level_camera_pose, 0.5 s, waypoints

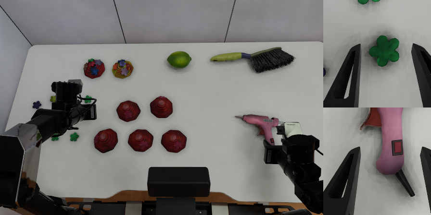R 303 783 236, -1 71 71, 100 0 1, 50. L -300 801 367, 0 86 51, 100 0 0, 43. Camera 846, -5 91 42, 100 5 0
R576696309499571571600500501050 L425700342500586551600500500043

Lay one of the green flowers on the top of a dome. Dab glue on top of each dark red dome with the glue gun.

R577701313499570571600500501050 L425708340498586550600500504043
